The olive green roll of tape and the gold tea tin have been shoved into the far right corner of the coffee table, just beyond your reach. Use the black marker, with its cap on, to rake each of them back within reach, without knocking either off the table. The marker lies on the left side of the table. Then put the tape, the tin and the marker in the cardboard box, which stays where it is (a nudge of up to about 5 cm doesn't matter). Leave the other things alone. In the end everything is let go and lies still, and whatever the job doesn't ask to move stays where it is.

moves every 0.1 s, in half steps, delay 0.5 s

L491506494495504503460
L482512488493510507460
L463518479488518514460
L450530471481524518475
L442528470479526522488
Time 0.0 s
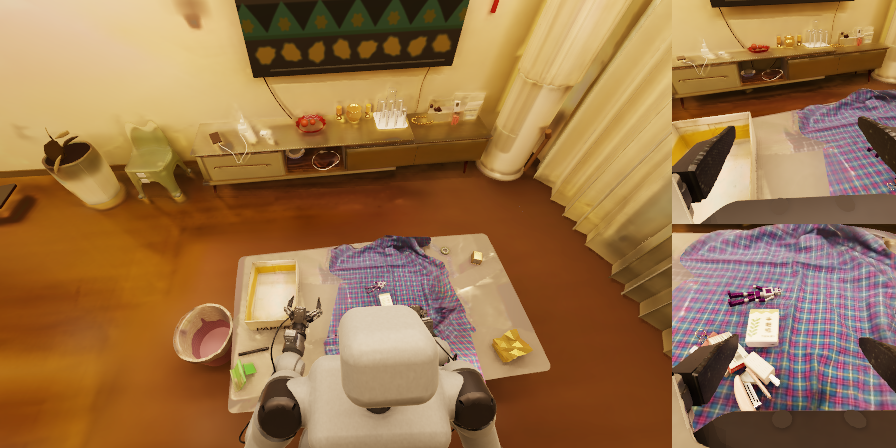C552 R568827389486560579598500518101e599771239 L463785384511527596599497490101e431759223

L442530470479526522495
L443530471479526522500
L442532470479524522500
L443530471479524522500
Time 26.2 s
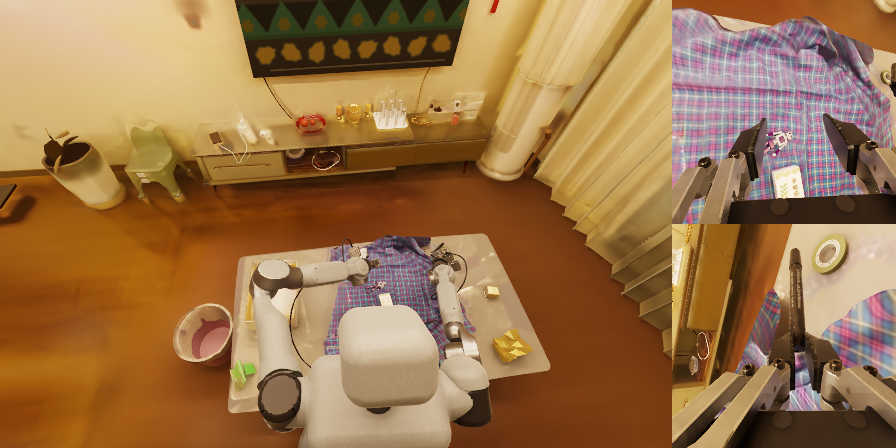C552 R618840468510564577536570438013e597772320 L536813434531580551591460507050e441710359

R512506489501506502490
R511502495505520507490
R510500503509532509490
R499502508510534510490
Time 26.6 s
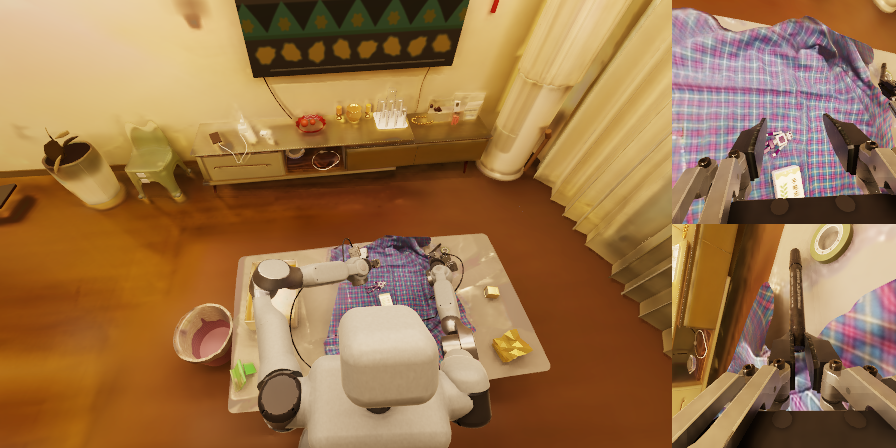C552 R617846470509564577537570438013e595770325 L536813434531580551591460507050e441710359

R504504509509536509490
R509502509507538507490
R504502509507538507490
R507504500508536504490
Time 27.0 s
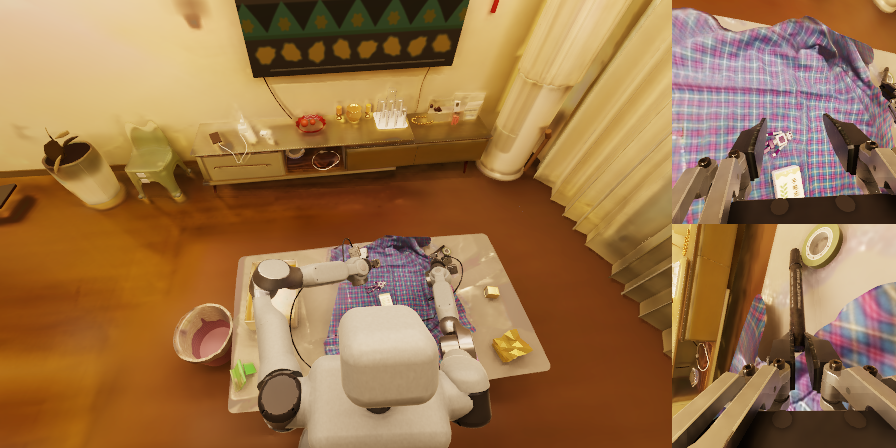C552 R620847469516562577529572437013e593770325 L536813434531580551591460507050e441710359

R511506488507532503490
R515512462503522500490e494510487
R518512446500512497490
R523510435500506493490
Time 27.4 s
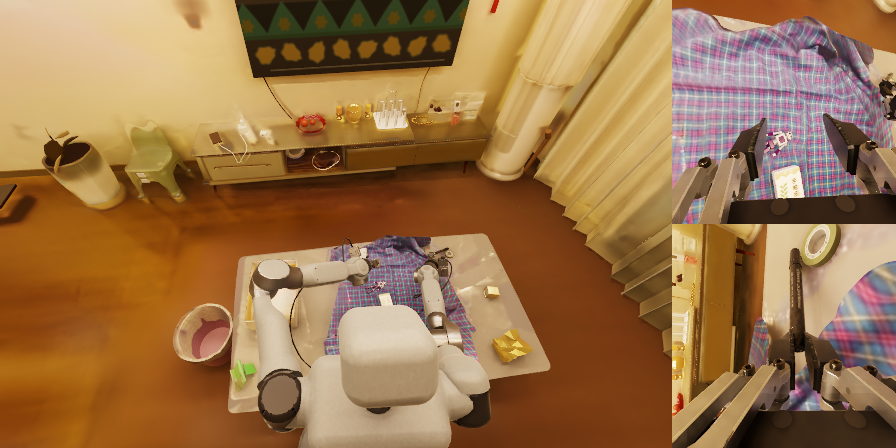C552 R622847470533558575508577437013e584770330 L536813434531580551591460507050e441710359

R522508431503508493490
R522504431503508493490
R521508429501508494490
R521506429503508493490
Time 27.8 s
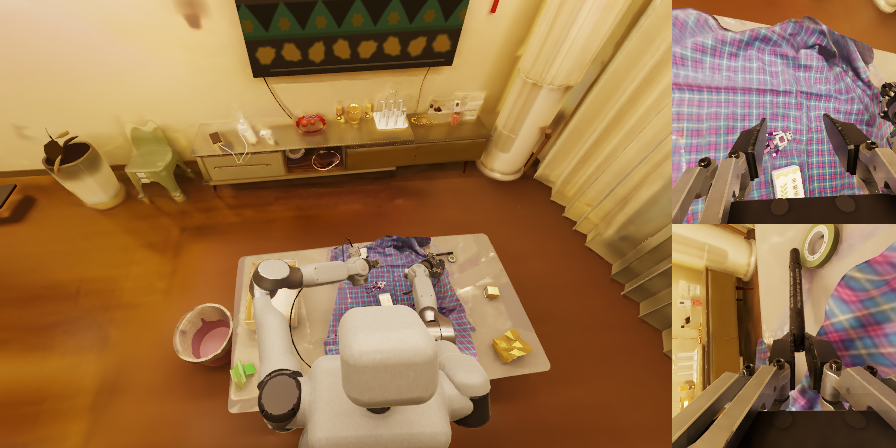C552 R625847465548555569495580440013e579769331 L536813434531580551591460507050e441710359

R521506429504508495490
R516506440502506496490
R512504455500506497490
R501486484
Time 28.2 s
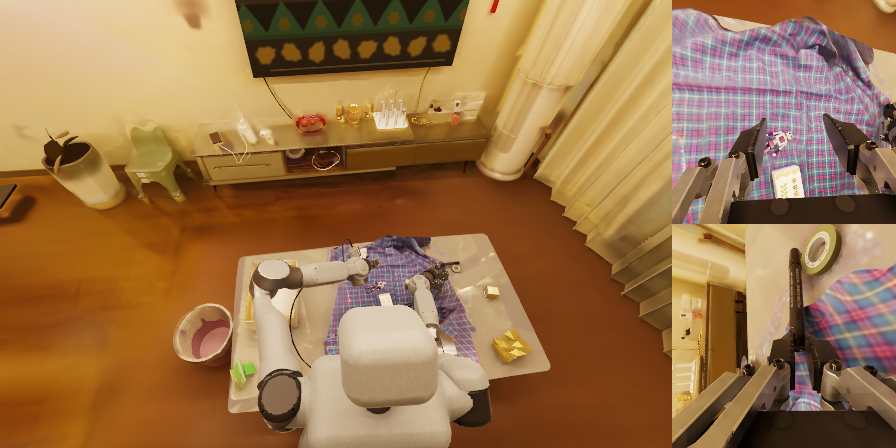C552 R629849453553552566495580441013e580777319 L536813434531580551591460507050e441710359

R493470505500498497490
R472456510501490494490
R459454497501486492490
R449458490502484489490
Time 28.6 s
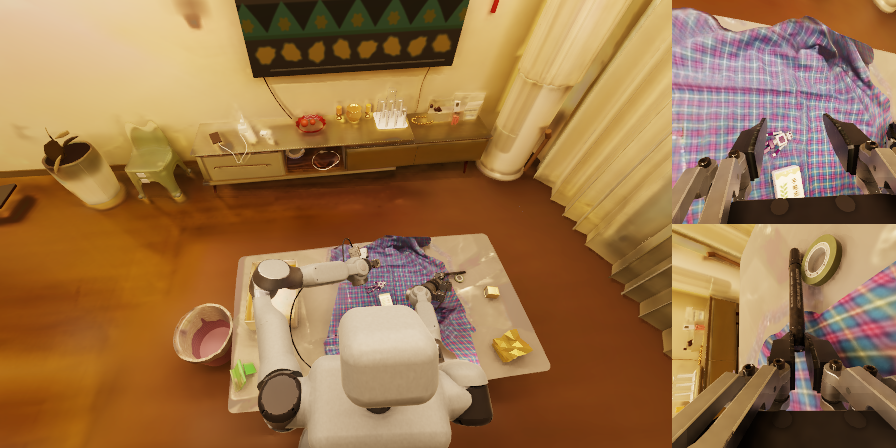C552 R632850440558549564495581442013e581781308 L536813434531580551591460507050e441710359

R448460488502484489490
R450460488500484490490
R450460488500482490490
R449458490502482489490
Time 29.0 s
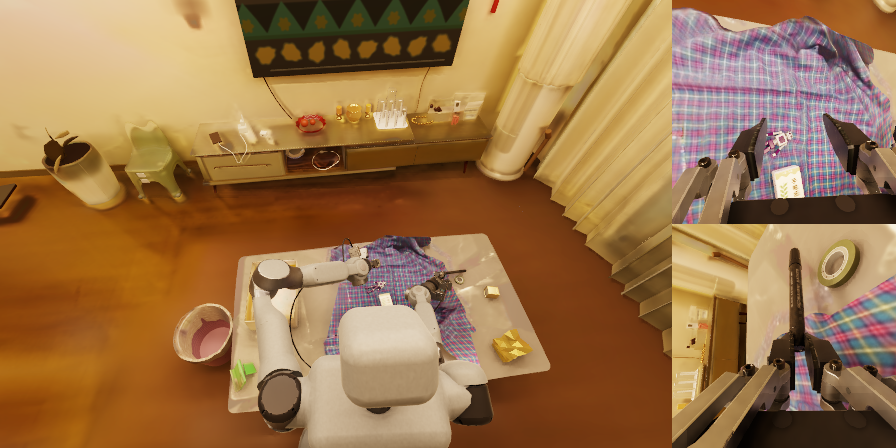C552 R630844440558548566499581442013e582782304 L536813434531580551591460507050e441710359

R449462487502484489490
R448462488500484490490
R450462488500484490490
R464470491500488493490
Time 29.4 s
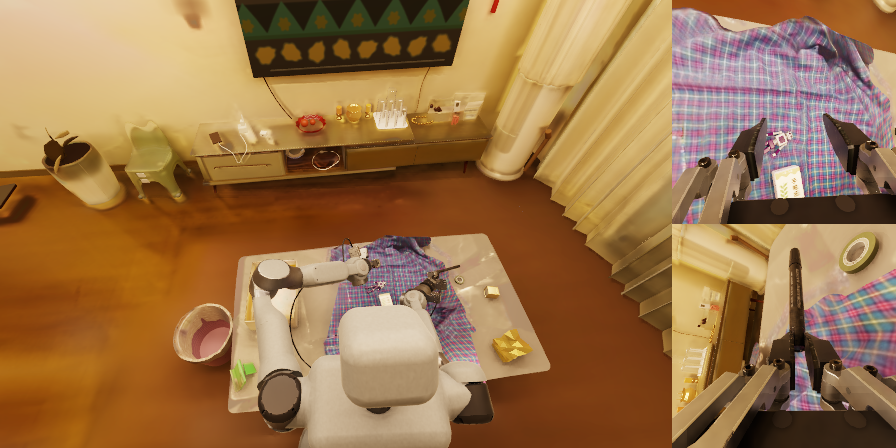C552 R620836438554543573512581443013e584784295 L536813434531580551591460507050e441710359

R475482493499492496490
R489492495
R496498498
hold
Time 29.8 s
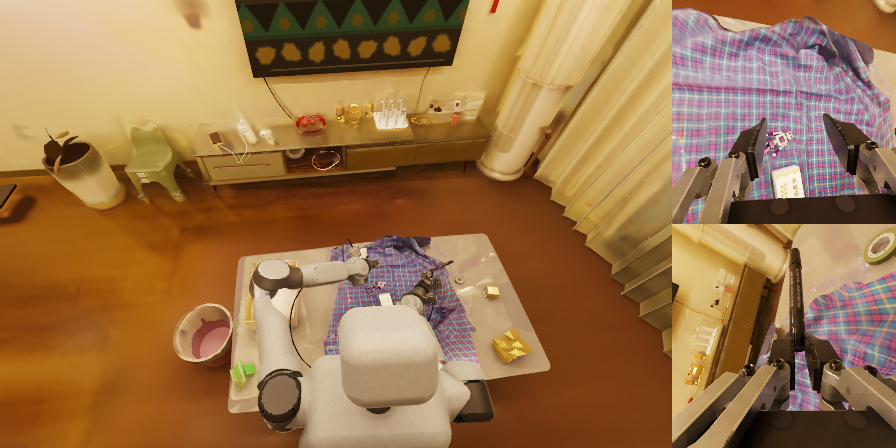C552 R610828435548539579525580445013e587784289 L536813434531580551591460507050e441710359

hold
hold
R489500498499494496490
R478502496500488493490
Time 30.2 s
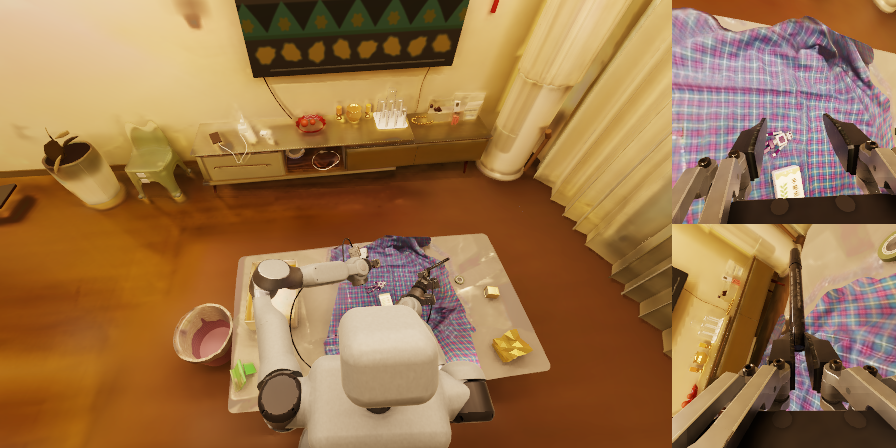C552 R605824435545538581530579446013e589784286 L536813434531580551591460507050e441710359

R457502494501480487490
R441502490501472480490 L500502500
R433504488499468478490
R436504489501468480490 L501502502
R435502492501468480490
R436502489499470478490
